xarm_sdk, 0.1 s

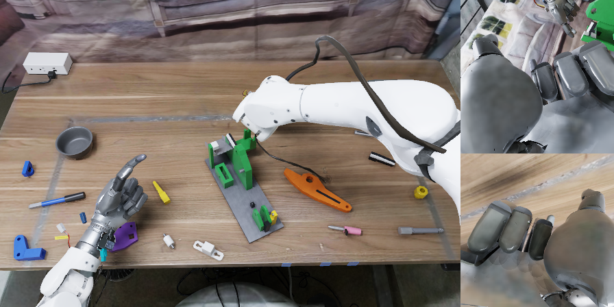R 717 -54 131, 29 31 -90, -58 81 9, 56, tips -49 -129 237, -47 -197 238, -14 -141 137, 7 -140 130, 21 -146 122. L 473 223 199, 25 -75 61, 79 -21 -57, 60, tips -67 136 221, -67 208 221, -25 149 131, -6 151 126, 10 156 118. Camera 37 28 877, 57 -1 -82, -3 -100 0
right.set_servo_cartesian([717.4, -53.7, 130.8, 174.3, 24.6, -147.0])
right.set_gripper_position(503)
right.move_thumb(-48.7, -128.8, 237.4)
right.move_index(-46.7, -197.4, 237.7)
right.move_middle(-13.6, -141.1, 136.7)
right.move_ring(7.0, -139.8, 130.2)
right.move_little(20.8, -146.3, 122.1)
left.set_servo_cartesian([472.7, 222.6, 199.0, -43.0, 32.9, -131.3])
left.set_gripper_position(539)
left.move_thumb(-66.9, 136.2, 221.3)
left.move_index(-67.2, 207.9, 221.2)
left.move_middle(-24.9, 149.4, 130.6)
left.move_ring(-5.8, 150.9, 125.7)
left.move_little(10.2, 155.9, 118.1)

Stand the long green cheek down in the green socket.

right.set_servo_cartesian([733.5, -87.2, 130.2, 175.5, 28.7, -146.5])
right.set_gripper_position(524)
right.move_thumb(-48.3, -129.5, 237.4)
left.set_servo_cartesian([472.7, 222.6, 199.0, -43.0, 33.0, -131.4])
left.set_gripper_position(561)
left.move_thumb(-66.9, 136.3, 221.3)
left.move_index(-67.1, 207.6, 221.2)
